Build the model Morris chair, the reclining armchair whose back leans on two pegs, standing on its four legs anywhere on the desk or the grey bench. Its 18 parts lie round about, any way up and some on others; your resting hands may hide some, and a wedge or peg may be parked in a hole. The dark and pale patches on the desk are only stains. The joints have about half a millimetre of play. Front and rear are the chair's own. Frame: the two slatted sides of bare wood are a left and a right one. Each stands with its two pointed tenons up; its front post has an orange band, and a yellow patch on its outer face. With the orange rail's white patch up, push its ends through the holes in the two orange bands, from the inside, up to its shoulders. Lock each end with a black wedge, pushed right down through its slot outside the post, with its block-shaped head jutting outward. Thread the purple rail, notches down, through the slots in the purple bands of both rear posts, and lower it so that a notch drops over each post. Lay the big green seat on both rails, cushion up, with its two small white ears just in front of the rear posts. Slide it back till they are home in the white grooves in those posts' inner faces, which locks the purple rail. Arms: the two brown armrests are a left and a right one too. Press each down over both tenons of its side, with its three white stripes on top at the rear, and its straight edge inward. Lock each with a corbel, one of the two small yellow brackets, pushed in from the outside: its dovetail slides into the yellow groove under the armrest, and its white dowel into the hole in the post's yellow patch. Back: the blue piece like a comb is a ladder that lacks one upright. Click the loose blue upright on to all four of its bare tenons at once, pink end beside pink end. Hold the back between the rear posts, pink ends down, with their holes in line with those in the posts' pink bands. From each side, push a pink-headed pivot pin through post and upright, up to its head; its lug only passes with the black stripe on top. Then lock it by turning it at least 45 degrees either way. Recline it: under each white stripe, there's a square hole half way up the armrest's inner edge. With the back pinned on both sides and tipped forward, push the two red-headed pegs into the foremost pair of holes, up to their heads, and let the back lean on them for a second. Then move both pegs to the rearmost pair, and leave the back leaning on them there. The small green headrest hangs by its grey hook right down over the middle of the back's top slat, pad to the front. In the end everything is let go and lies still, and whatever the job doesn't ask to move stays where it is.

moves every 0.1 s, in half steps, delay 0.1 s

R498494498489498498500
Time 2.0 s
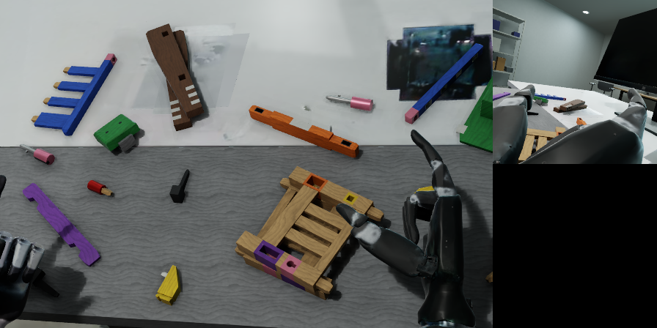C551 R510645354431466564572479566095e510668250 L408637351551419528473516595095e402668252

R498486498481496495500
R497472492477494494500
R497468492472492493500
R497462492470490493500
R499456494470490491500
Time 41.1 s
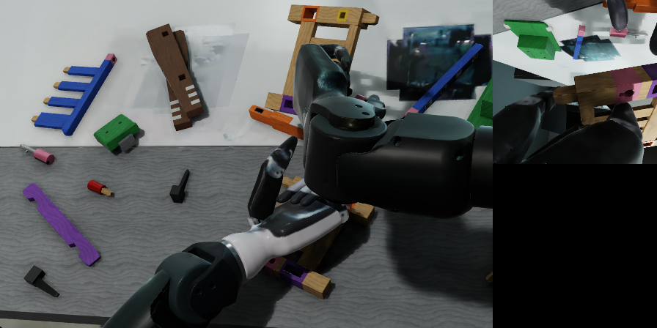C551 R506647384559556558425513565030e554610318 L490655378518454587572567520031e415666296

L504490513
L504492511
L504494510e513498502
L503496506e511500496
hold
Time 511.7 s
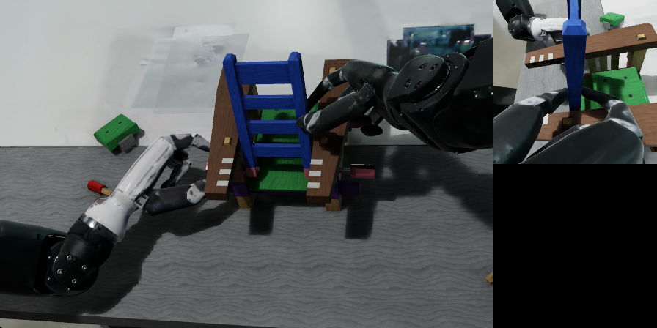C551 R491641377416554505520522595014e560576319 L464663377597523500512450586015e377626338

L494500501
hold
hold
hold
L500500498500500500522
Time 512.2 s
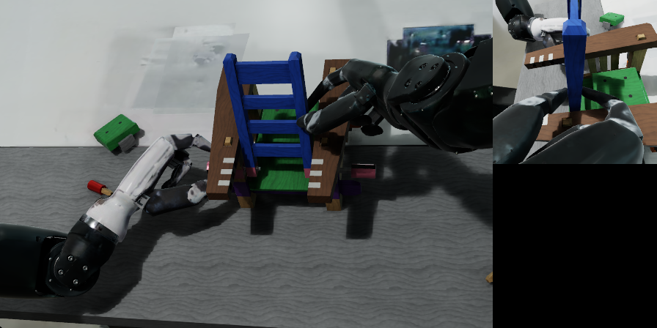C551 R491641377416554505520522595014e560576319 L464663377597523500511449585015e377628336

L500500500500500500522
L500500500500500500510
hold
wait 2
L484494499
L467486499496500501500
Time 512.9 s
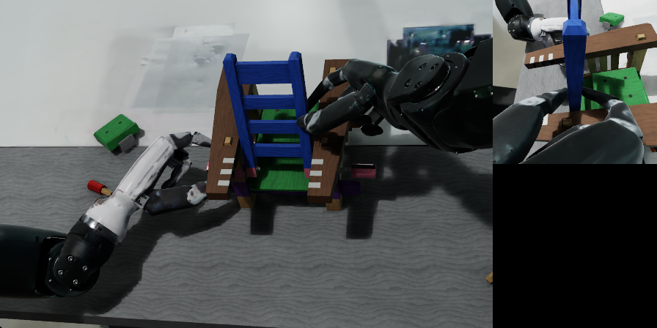C551 R491641377416554505520522595014e560576319 L464662377598522500511449585027e375628336

L465472496492502501500
L472460493488504500500e446482479
L487438486486506498500e444476479
L489426484481504497500
L494416475476508502500
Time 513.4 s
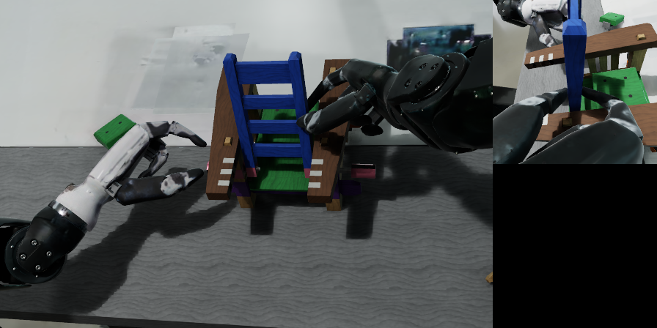C551 R491641377416554505520522595014e560576319 L459654374597522495514458590027e366621334

L500400476479512506500
L506380485482512511500
L509376490481512518500
L514386508485508521500e495384519
L516400524486506525500e514386522
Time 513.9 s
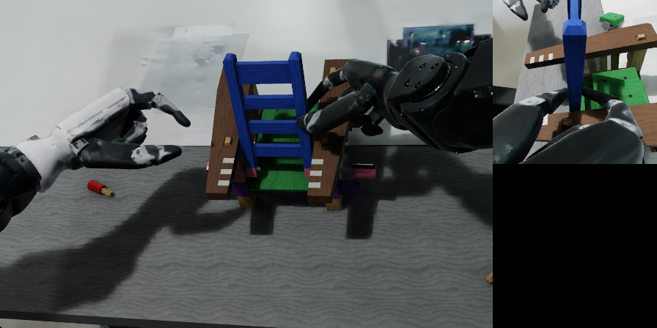C551 R491641377416554505520522595014e560576319 L458634368593531481525484596027e359600336

L521426537484500525500
L525442551486496525500
L524462557484492523500
L527474552483490517500e564422528
L522480533491494510500e550432518
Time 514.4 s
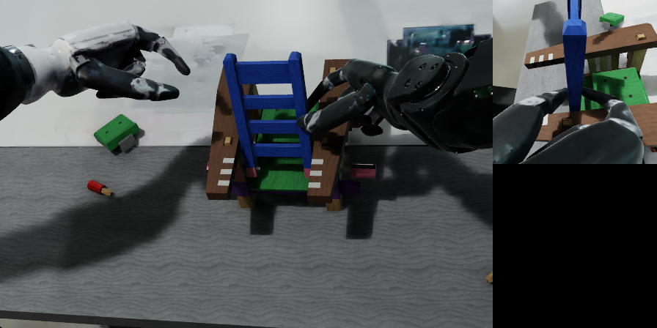C551 R491641377416554505520522595014e560576319 L461624378586546477521509597027e366581342

L524488522495496509500
L529496517491496508500
L529502515491496506500
L519500507e536464508
L516502499e533462504
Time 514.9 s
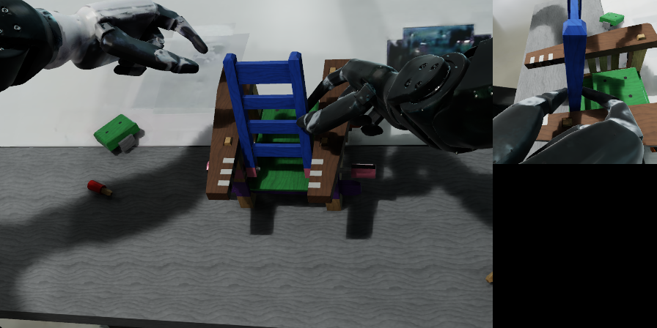C551 R491641377416554505520522595014e560576319 L466624384584549477516518597027e376573346

L514502498
L518502497
L518504497e529478505
L517506495498498500500e533472504
L516504497
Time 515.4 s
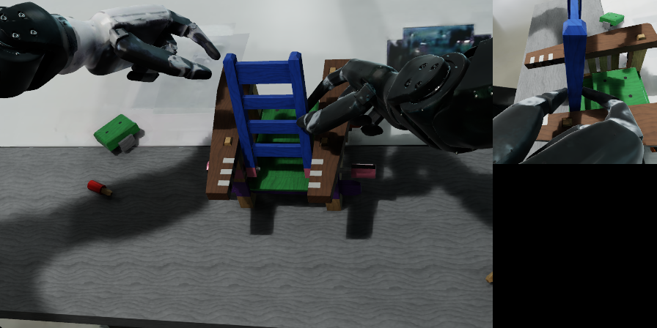C551 R491641377416554505520522595014e560576319 L469626383584549477515519597027e381568346

L512498498
L506498499
L502496500
L504496499e508490499
L504496499
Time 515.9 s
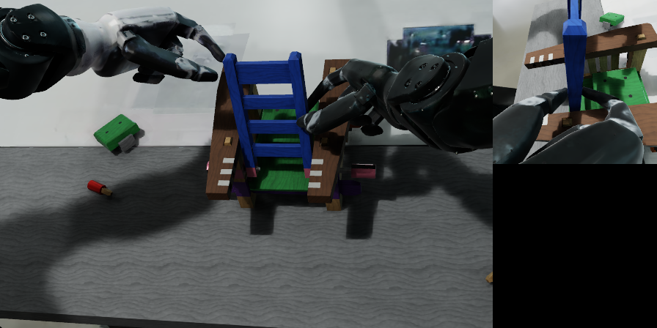C551 R491641377416554505520522595014e560576319 L470626383584550477515519597027e384566347

L502496500
hold
hold
hold
hold
hold
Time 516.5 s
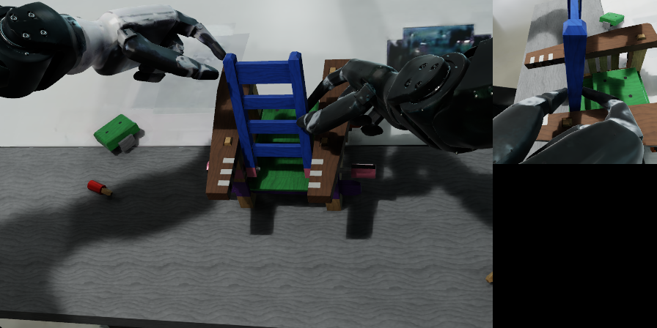C551 R491641377416554505520522595014e560576319 L471626383584550478515519597027e384565347

hold
L508504499
L516506497
L516508497
L513508496e527484502
L511508496e529482501
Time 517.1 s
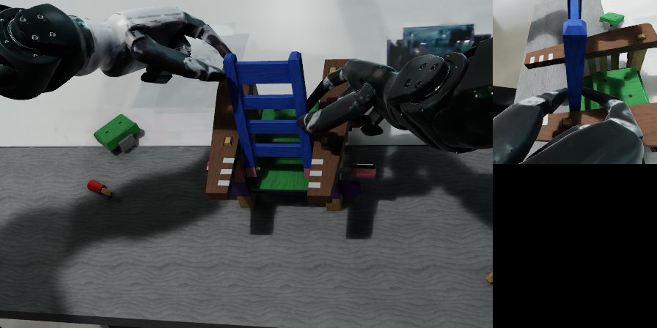C551 R491641377416554505520522595014e560576319 L473627382584549478515519597027e387565347

L510508496
L511504496
L511506496
L508506497500502500470
L504504497498502500470e510494500
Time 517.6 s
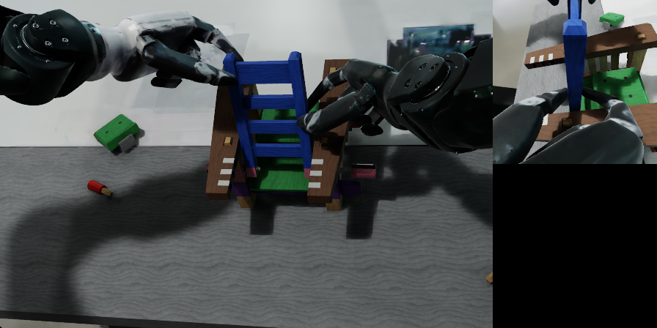C551 R491641377416554505520522595014e560576319 L475628382584550478515519597020e391563348

L502502500500500500493e508494499
L502502500500500500492
L500502498498500500492
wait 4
R500500500500500500521
R500500500500500500521
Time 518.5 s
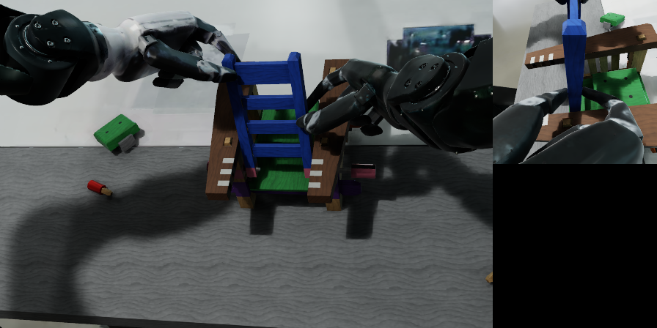C551 R491641377416554505519522595014e560576319 L475628382584549478515519597013e392563348

R500500500500500500512
R500500500500500500505
hold
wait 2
R514490502
R531482501498502500500
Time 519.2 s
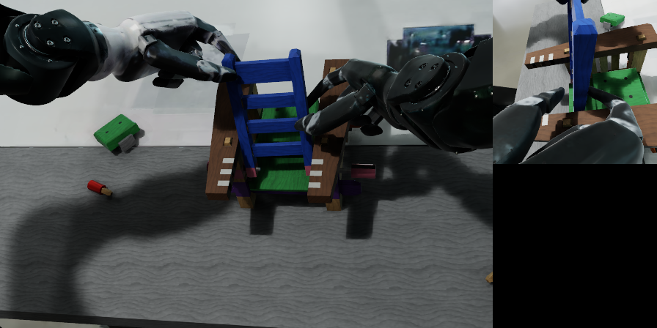C551 R491641377416554504519523595025e560575318 L475628382584549478515519597013e392563348

R539478501494504503500
R541474503492504503500
R537478504487506506500
R535480504483506509500
R539494501480506512478
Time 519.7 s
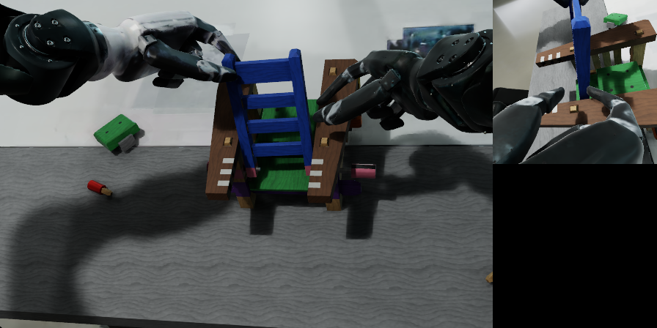C551 R497638376413550500519532593025e564573315 L475628382584549478515519597013e392563348

R542504499476508514478
R548524494474510517493
R551544489473510519505
R548564486473510519500
R544574484474512517500
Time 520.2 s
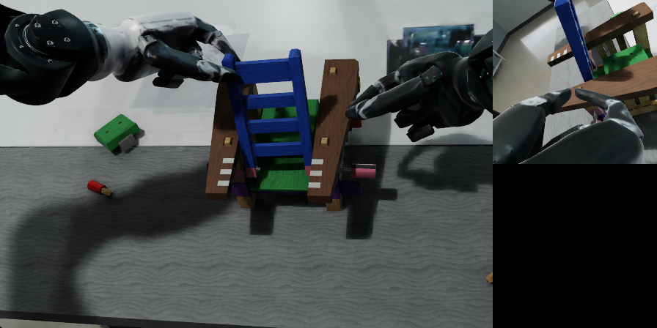C551 R506641374407536495516553583003e567576312 L475628382584549478515519597013e392563348

R534566486480508514500
R528560487486506513500
R524556488488508512500
R520554486488506510500
R514546487489504508500
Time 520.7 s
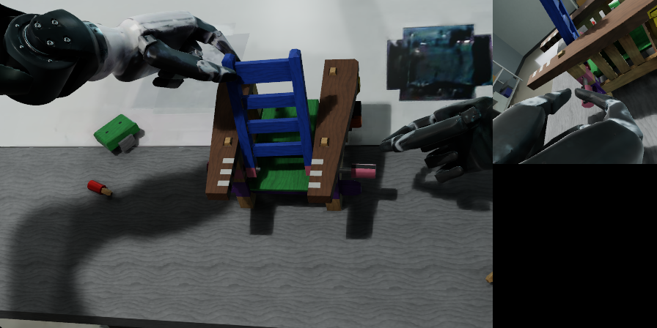C551 R513654372403524497514566574003e569586311 L475628382584549478515519597013e392563348

R509536492491504508500
R505530493493504507500
R503526495495504505500
R501516496
R496510499
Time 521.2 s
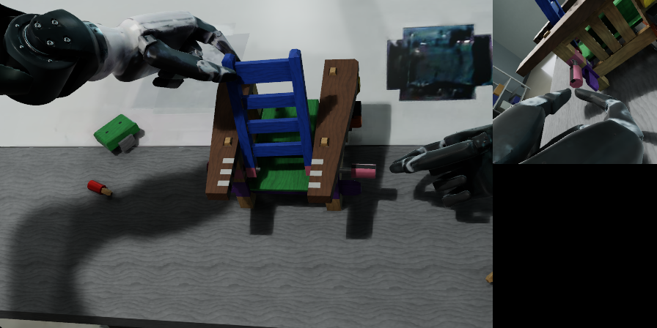C551 R515662370402520498513571569003e569592311 L475628382584549478515519597013e392563348

R490508502499500504500
R486510502
R484510501498502502500
R490506500
R496502501
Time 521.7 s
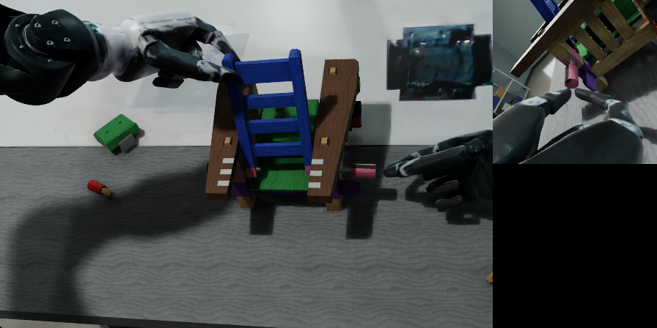C551 R513663370402518499512572569003e568594311 L475628382584549478515519597013e392563348

hold
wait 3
R496500499 L500502500500504500492
R494496499498498498500 L498502500500508498492
R494496499 L496502501
hold
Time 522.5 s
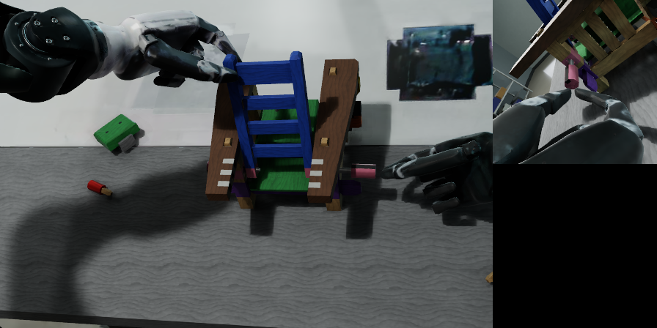C551 R512663370402518499512572568003e568594312 L476628382583549475518519597013e391563348

hold
hold
hold
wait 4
R498498500
R494496501
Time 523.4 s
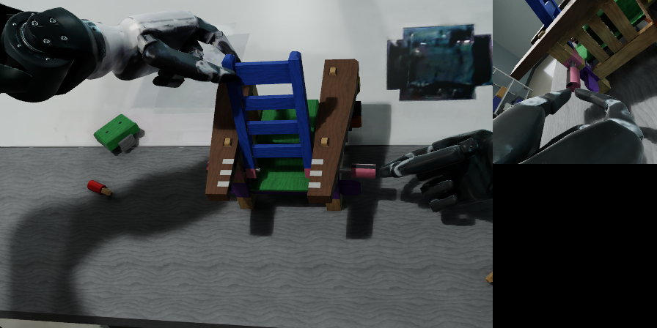C551 R512663370402518498512572568003e567594312 L476628382584549474518519596013e391563348

R492498501
R494502501
R494502501
R494502501
R492500499
R490498500
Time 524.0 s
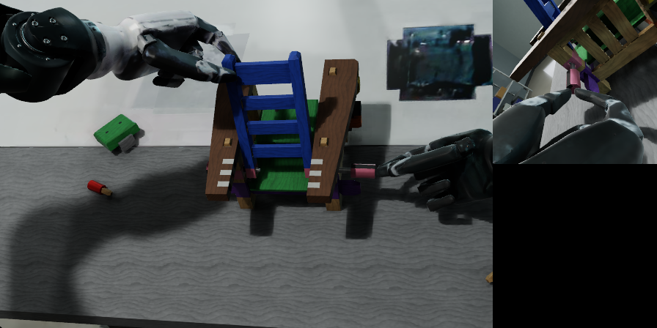C551 R511663370402519498513572568003e567594312 L475628382584549474518519596013e391563348

R489498498
R487500498
R487500498
R488500500
R488500500
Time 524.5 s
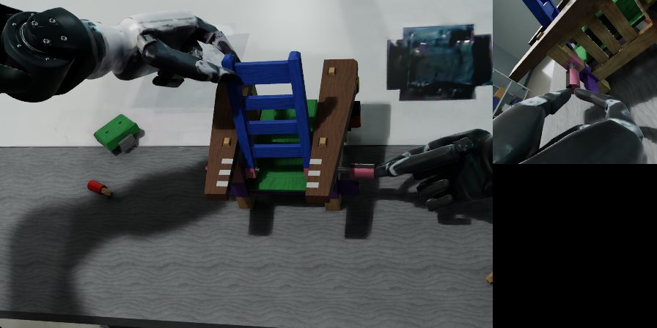C551 R511663371402519499513572568003e567593312 L475628382584549475518519596013e391563348

R487500498
R489500498
R492500499
R492500499
R494500499
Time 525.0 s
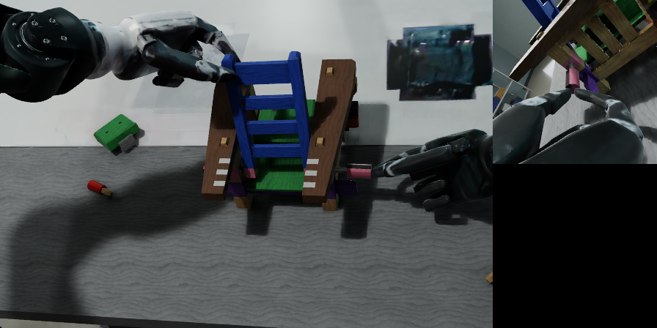C551 R510663371402519498513572568003e567593313 L475628382584549475518519596013e391563348

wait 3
R500496498
R502494498
R502494498
R506496501
R509496503
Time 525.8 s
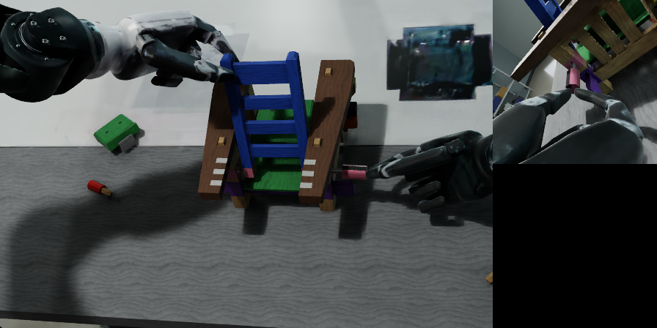C551 R508663370402518498512573568003e566593313 L475628382584549475518519597013e391563348

R509496503
R509498503
R508498501
R506500501
R504500501
R504500501
hold
R500500500
R498498500
R496496501
R496496499
R496500501
R496504501
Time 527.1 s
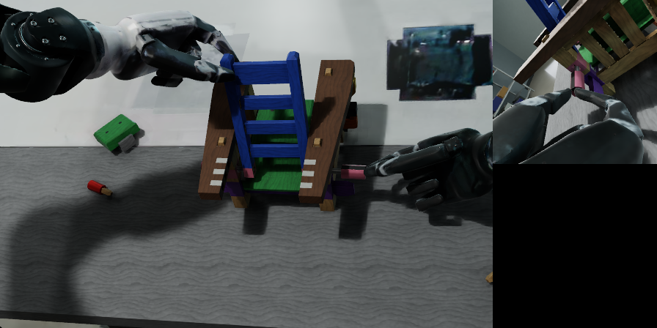C551 R508662370402518497511573568003e567593313 L475628382584549475518519597013e391563348

R494506503
R492506503
R494502501
R492498499
R492498499
R492498499
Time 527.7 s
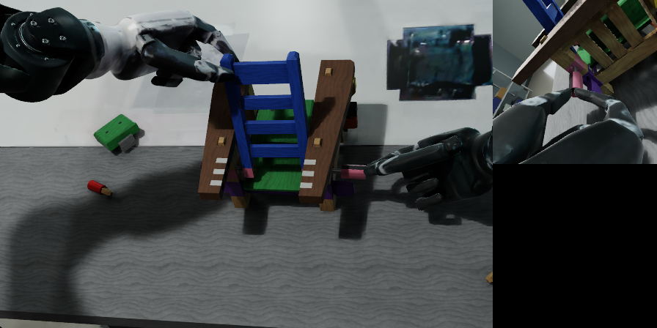C551 R508662370402518498512572568003e566593313 L475628382584549475518519597013e391563348

R492502499
R490504500
R488504502
R488504502
R488502500
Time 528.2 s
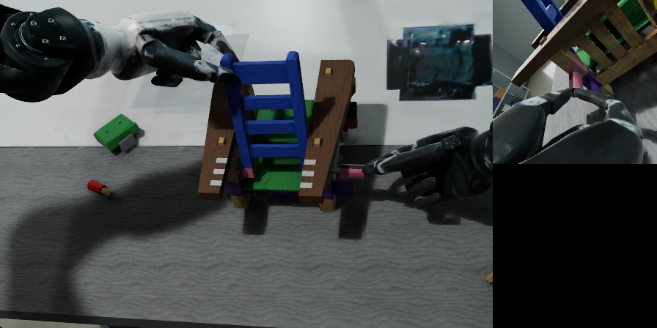C551 R507662371402519499513572568003e566593313 L475628382584549475518519597013e391563348

R486500498
R486500498
R484500499
R484500499
R486500498
R486500498
R486500498
R486500498
R486500498
R486500498
R487500498
R496502499502498502500
R504502497504496501500
R508504499504496501500
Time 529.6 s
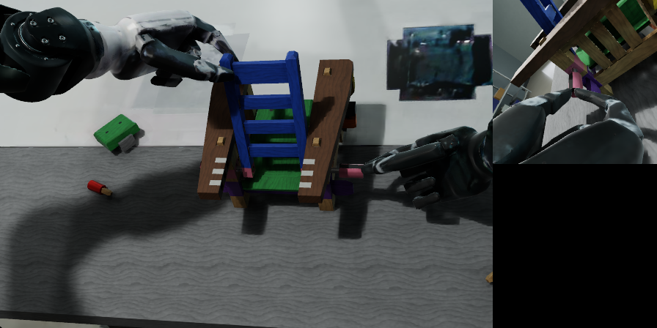C551 R507661371402519499513572568003e566593313 L475628382584549475518519597013e391563348

R512506498504498501500
R510506498508496501500
R504504497511494502500
R504504497511492502500
R504506497511492502500
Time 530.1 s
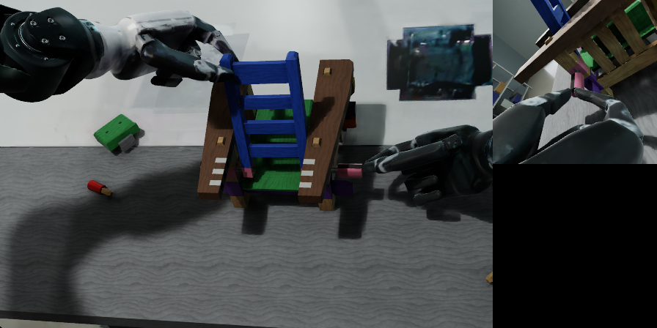C551 R507661371401516495508568573003e566594313 L475628382584549475518519597013e391563348

R504508497511492502500
R501508496509492503500
R501508496509492503500
R501508496511492502500
R503508495511492502500
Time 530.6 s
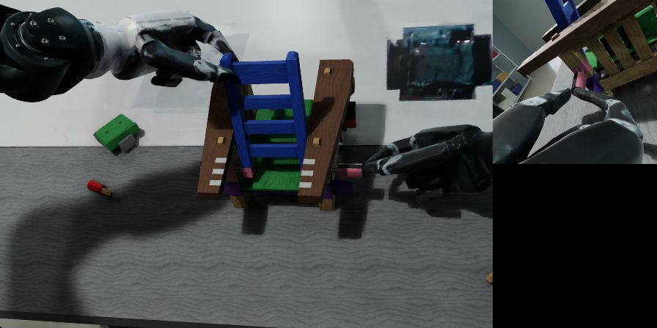C551 R508661371402514490501561579003e566597312 L475628382584549475518519597013e391563348

R503508495511492502500
R504508497511492502500e504532487
R501508496511492502500e506534485
R503510495509494505500
R505514493509494505500
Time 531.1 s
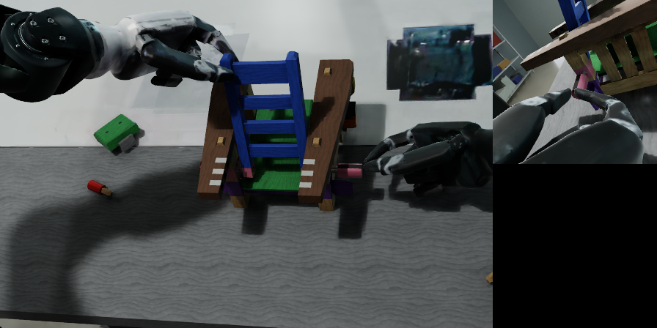C551 R507660371402513484493552585003e566602311 L475628382584549475518519597013e391563348

R503510495511492502500
R501510494511492502500
R501508496511492502500e498536488
R501510496511490502500e498540486
R503510495509494505500
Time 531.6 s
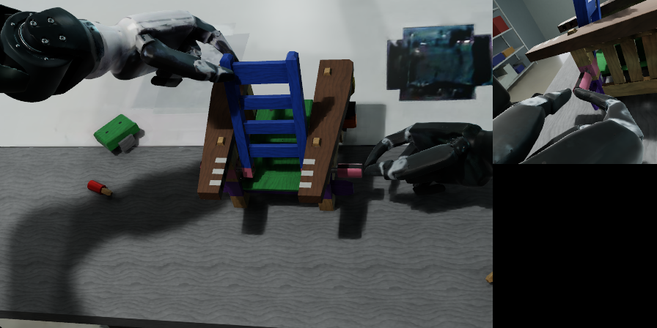C551 R507660370403512477485543589003e566608310 L475628382584549475518519597013e391563348

R503514493509494505500
R501510494511490504500
R501510496511490502500
R499510496511492502500e490540490
R499510496511492502500e490544488
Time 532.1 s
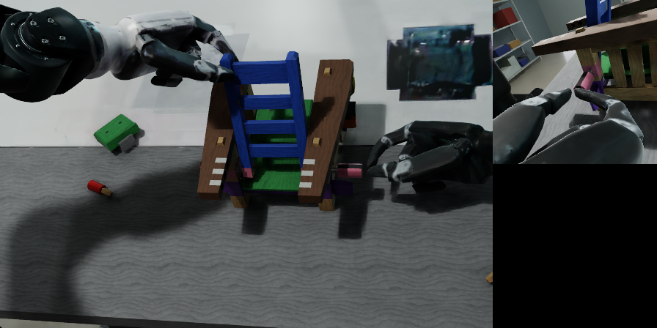C551 R507660370405511471476534591003e563613310 L475628382584549475518519597013e391563348

R502510498505498505500
R503514495
R501510494
R501506496
R501506496
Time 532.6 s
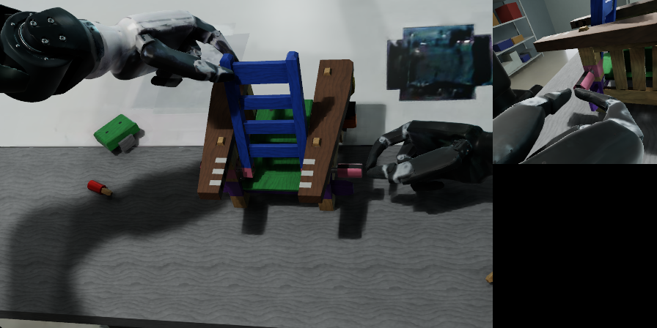C551 R507661370405510469474530592003e562618308 L475628382584549475518519597013e391563348

R501506496
R502506498
hold
hold
hold
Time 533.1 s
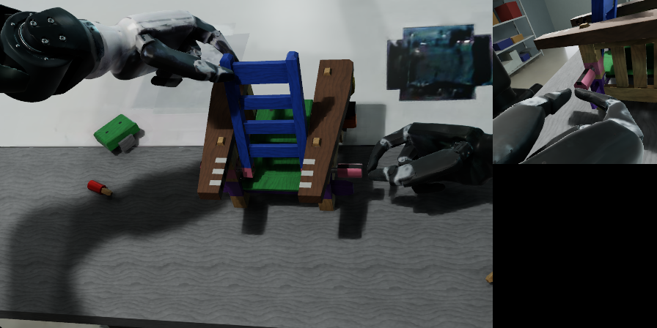C551 R508661370405510469474530592003e562619308 L475628382584549475518519597013e391563348

hold
R494500499
R490498500
R488498502
R490500502
R490500504e498516490
R490500504e498520488
R500500500500500500500
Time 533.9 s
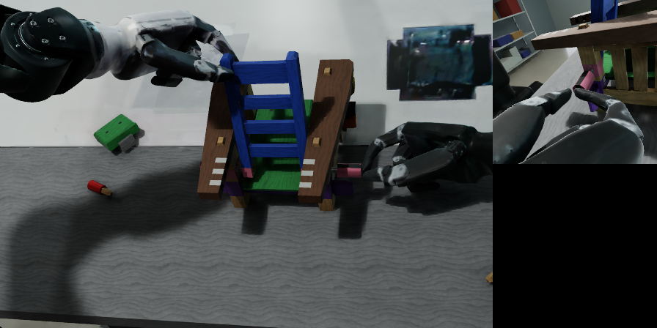C551 R506661370406512469473530592003e562619308 L475628382584549475518519597013e391563348

R500500500
hold
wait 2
L500500500500500500514
L502500500500500500510
L500500500500500500506
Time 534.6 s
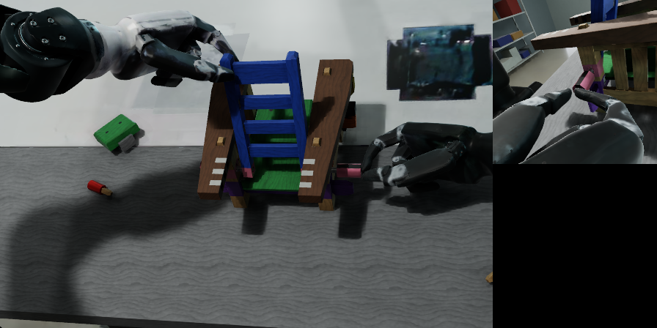C551 R506661370406512469473529592003e562621307 L475628382584549475518519597013e391563348

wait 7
R498500500
R494500501
R492500503
R492498503
R490498504e497516492
R488500502e496518490
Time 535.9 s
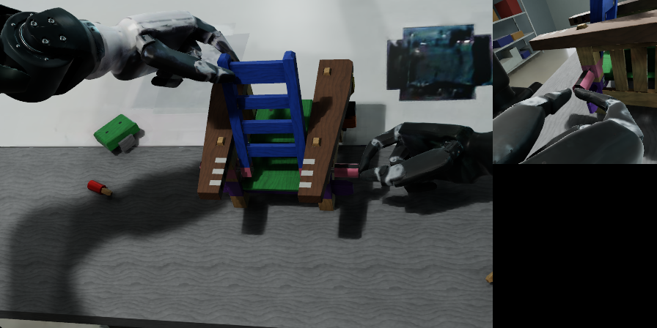C551 R505662370406513468473530592003e561621307 L475628382584549475518519596014e391563348

R486496502499504506500
R487502498
R496502499
hold
hold
